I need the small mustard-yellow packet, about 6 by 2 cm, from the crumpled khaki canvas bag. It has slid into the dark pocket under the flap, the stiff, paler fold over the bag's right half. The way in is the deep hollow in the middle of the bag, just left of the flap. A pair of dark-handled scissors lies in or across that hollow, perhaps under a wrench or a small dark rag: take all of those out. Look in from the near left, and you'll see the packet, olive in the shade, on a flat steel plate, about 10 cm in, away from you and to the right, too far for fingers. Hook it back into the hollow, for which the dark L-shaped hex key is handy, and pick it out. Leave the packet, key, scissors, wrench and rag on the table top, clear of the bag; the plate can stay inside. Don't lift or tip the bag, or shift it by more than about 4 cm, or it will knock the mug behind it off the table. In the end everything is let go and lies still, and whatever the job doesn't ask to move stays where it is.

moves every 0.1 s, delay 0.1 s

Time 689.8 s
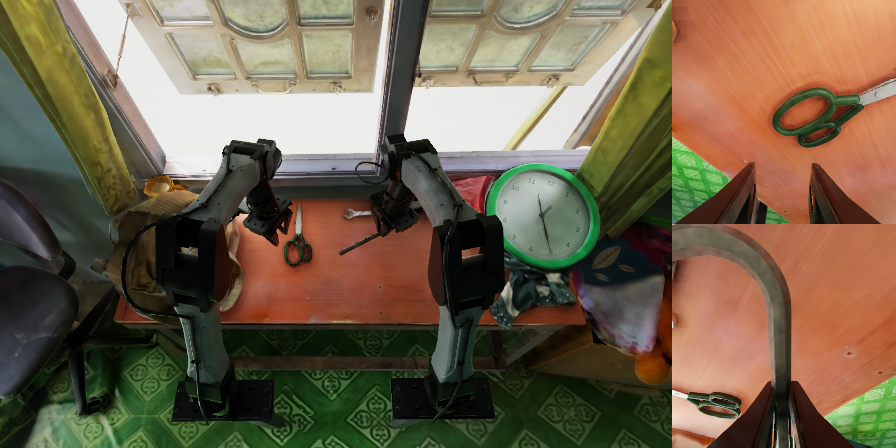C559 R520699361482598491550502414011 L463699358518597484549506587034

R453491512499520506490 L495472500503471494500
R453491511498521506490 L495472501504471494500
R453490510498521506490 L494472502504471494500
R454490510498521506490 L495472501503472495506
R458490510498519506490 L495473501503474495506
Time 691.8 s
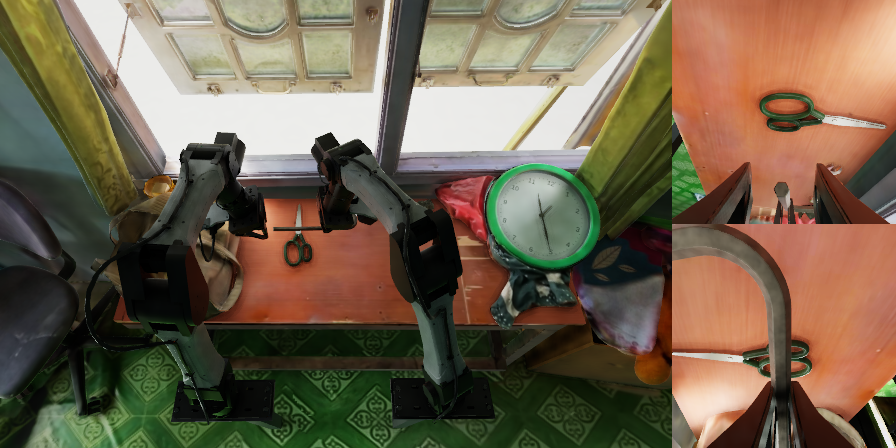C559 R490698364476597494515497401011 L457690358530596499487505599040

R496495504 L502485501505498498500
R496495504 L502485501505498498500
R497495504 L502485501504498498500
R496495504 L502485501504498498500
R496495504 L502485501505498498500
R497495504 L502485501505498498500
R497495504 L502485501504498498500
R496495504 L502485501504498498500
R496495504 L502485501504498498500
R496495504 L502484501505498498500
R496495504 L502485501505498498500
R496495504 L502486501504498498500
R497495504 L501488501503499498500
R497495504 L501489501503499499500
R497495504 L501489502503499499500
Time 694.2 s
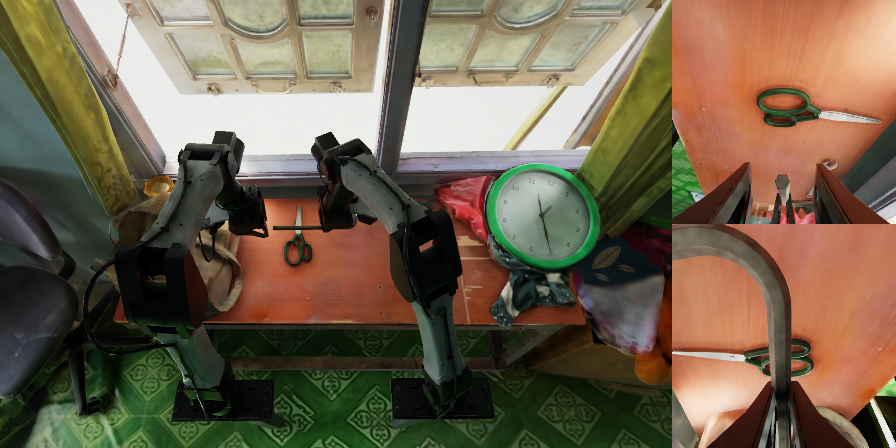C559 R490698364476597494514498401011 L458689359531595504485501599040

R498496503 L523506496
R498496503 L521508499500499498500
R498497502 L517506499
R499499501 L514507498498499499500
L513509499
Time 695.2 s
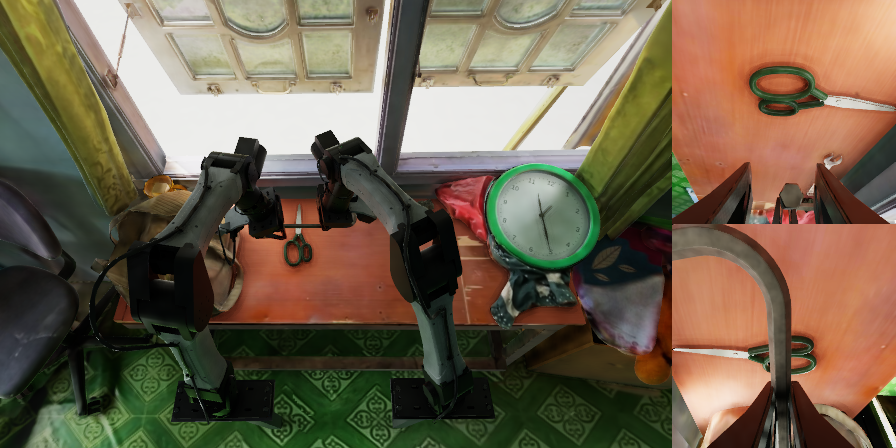C559 R490697365475597495513499401011 L467693359533594503484502599040

L498501502
L499501502
L501501502
L501501502
L501501502
L500501502
L500501502
L501501503
L501501503
L501501503
L501501502
L501501502
L500500503
L500500503
L501500503
L501500503
L501500503
L500500503
L500500503
hold
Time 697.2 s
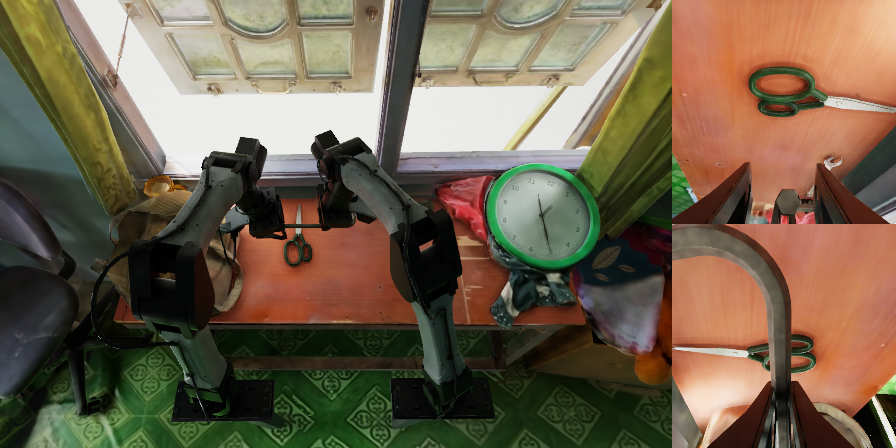C559 R489697364475597495513498401011 L467693360533594503484502599040

hold
hold
hold
hold
hold
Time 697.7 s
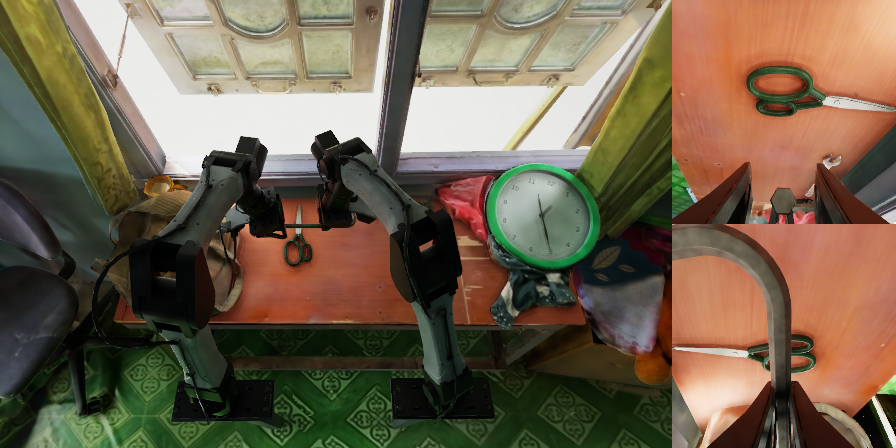C559 R489697364475597495513498401011 L467693360533594503484502599040

hold
L500500499501500500460
L500500500501500500460
L500500499500500500486
L500500498500500500490
L500500499501500500490
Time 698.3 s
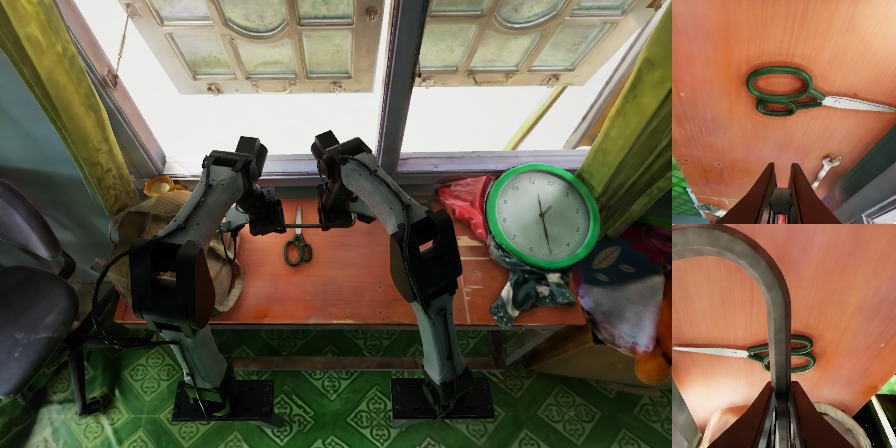C559 R489697364475597495513498401011 L467693360533594504484502599010

L500500499500500500490
R500500500500500500534
R500500500500500500534
R500500501500500500522
L502499499
L502499499
L502499499
R509490502499500499500 L502499499
R518479503498501498500 L502499499
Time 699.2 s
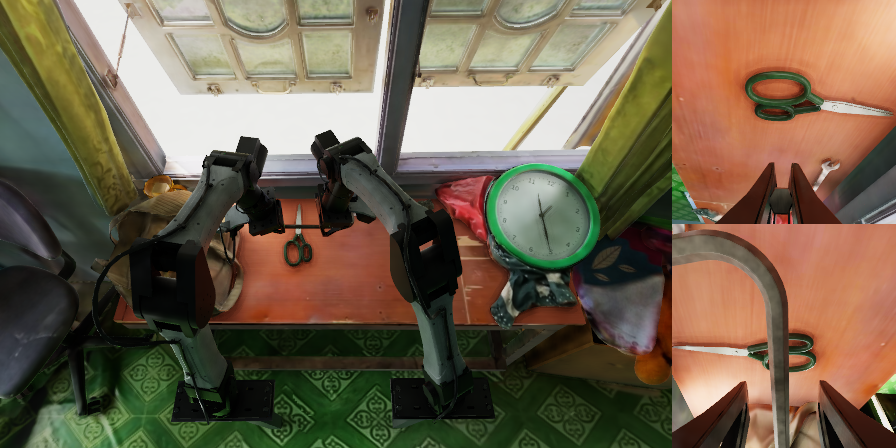C559 R489696364475597494513497401044 L466694360531595504484501599010

R524470503502498497500 L495493496501498494490
R528467506507496496500 L488487493502496490490
R526471503508494495500 L484484491502495489490
R533476497509490492500 L476478491504494490490
R542481492509486489500 L472477489505493490490
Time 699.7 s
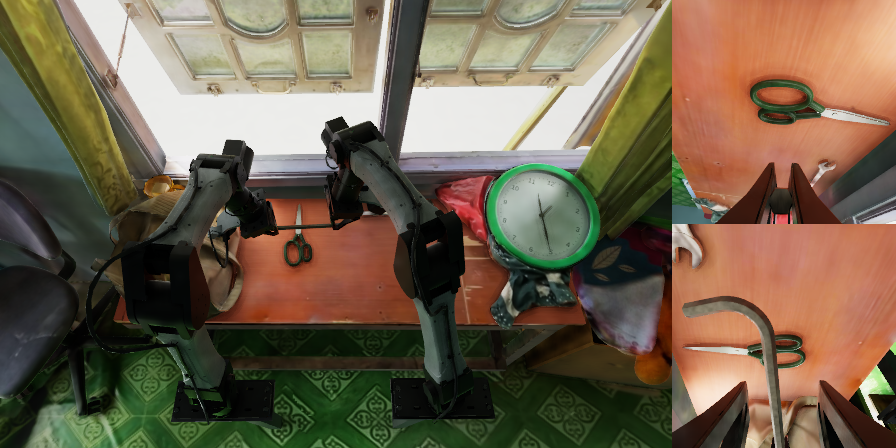C559 R497688364478597493516496401044 L461692359537593505478503598010

R542485490507486488500 L473481489504494492490
R544489489506485487500 L471483488504494492490
R544491490507484487500 L470484488505494492490
R544489490507484487500 L469484487505493492490
R544485492509484487500 L467483488506492492490
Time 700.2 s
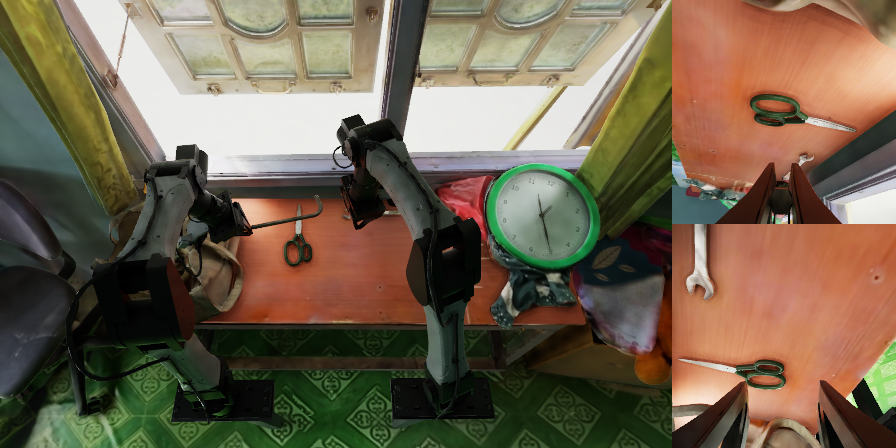C559 R510685362490599497531501405044 L445688356543589513466503594010

R543485493509483487500 L467484488506492492490
R543487494509484487500 L467485488506492492490
R544488493509484486500 L467490489505492492490
R545488493509483486500 L466494490505492491490
R544487493508484486500 L468497491505492491490
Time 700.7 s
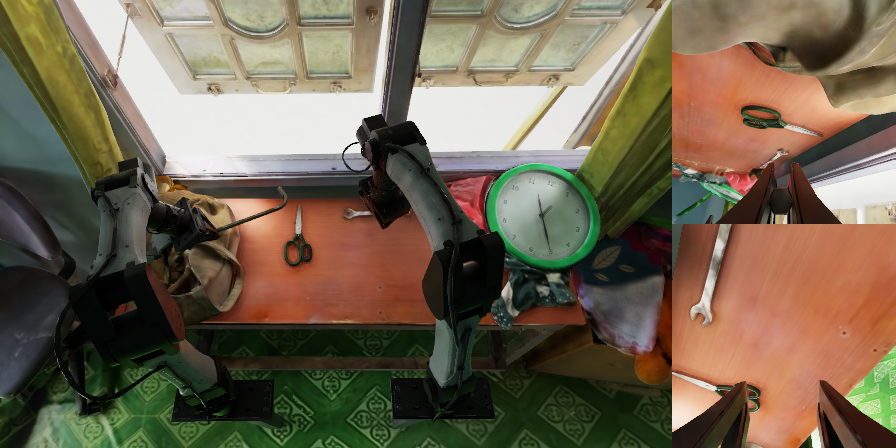C559 R525681359502600506549504413044 L426685352547585524451503587010

R546486492508483485500 L468500491505492490490
R548487491508482484500 L468504491505491489490
R543488491507484485500 L474506492505493489490
R545487490507483484500 L474508495507492490490
R546488490507482484500 L474508498509492491490
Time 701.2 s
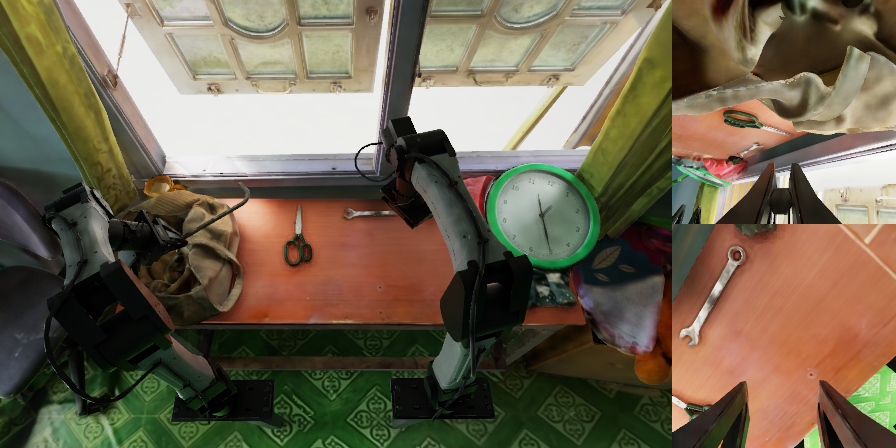C559 R537677358512598516563505423044 L413686348550580534440503580010

R541489490505485485500 L478507499508493492490
R538489490504486485500 L482507500507494492490
R534492491504487486500 L487506500507495492490
R533493490503488487500 L489506500507496493490
R529493490503489488500 L491505500506496493490
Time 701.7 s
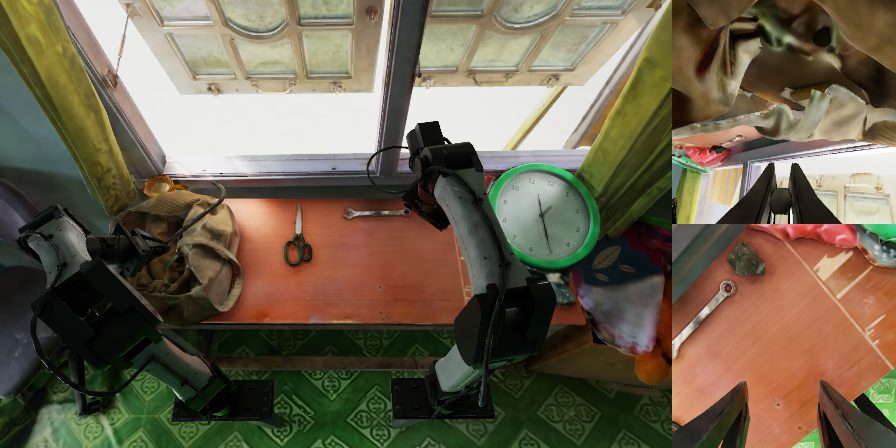C559 R550674356520595525575502434044 L403689347551574544433502574010

R525493491503491490500 L494504501505497494490
R519496492501494492500 L497502502504498495490
R511497494501496494500 L499501500503498497490
R504499497501497496500 L500501498501499499490
R501499498501498497500 L499501496500499500490
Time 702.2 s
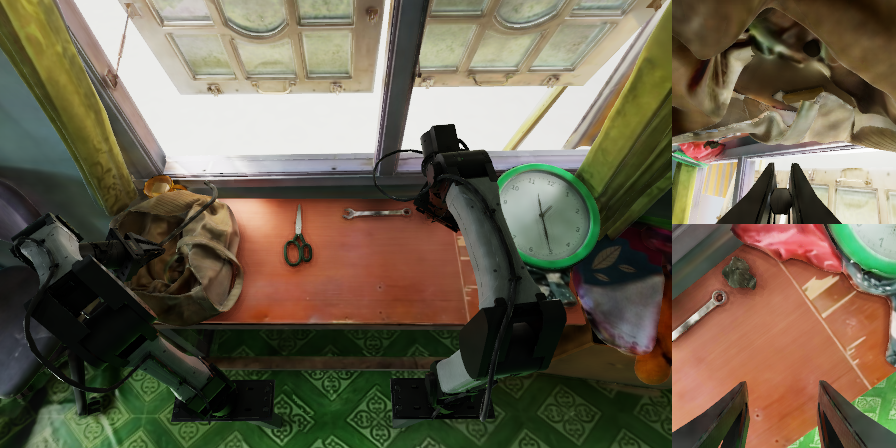C559 R554673355522593529579500439044 L401690347552572547432502573010

R499499499501498498500 L499500495499499501490
R498499501 L498500494498499502490
R498499501501498499500 L498500494
R498499501 L499499496
L500497497
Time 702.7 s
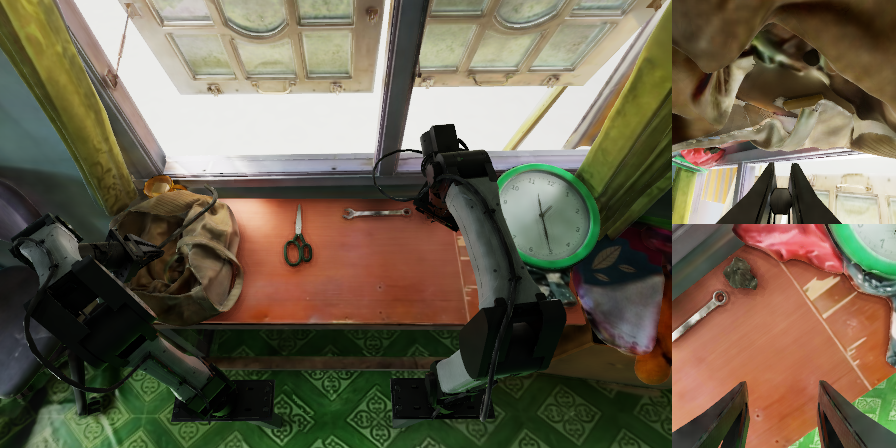C559 R553673355522593529579500439044 L400691346550574545432502573010

L500497497
L501497498
L501497498
L501496498
L501496498
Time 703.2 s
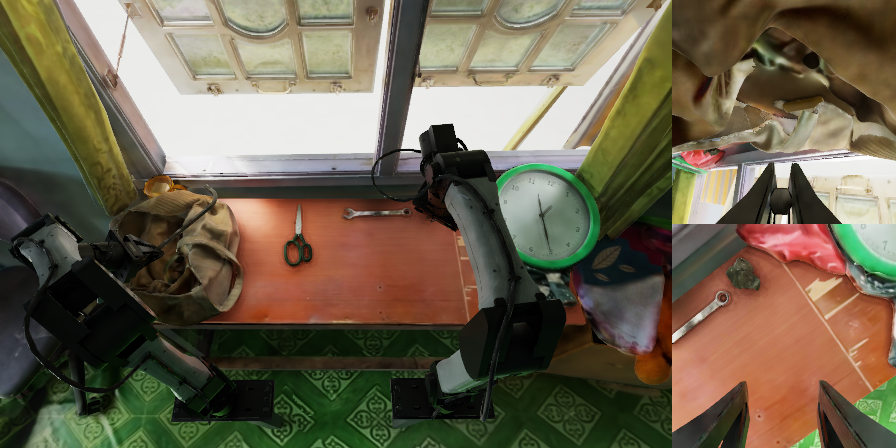C559 R553673356522593530580500440044 L400692346550574545432502573010

L501496498
R502500499 L501497498
R502500499 L501496498
R502500498 L501497498
R502500498 L501497498
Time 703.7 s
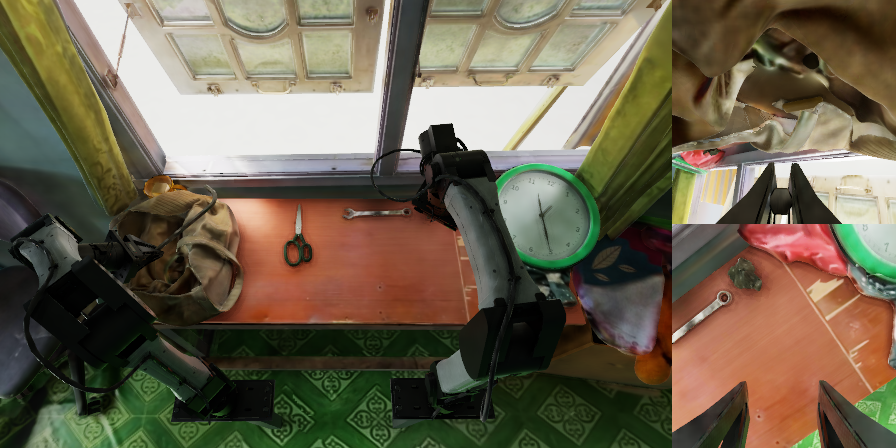C559 R553673356522593530581500441044 L400692346550574545432502573010

R502500498 L501496498
R502500498 L502496498
R502500498 L502497498
R502500498 L502497498
R502500498 L502497498
R502500498 L502496498
R501500499 L502496498
L501496499
L501496499
L501496499
L502496499
L502496499
L501495500
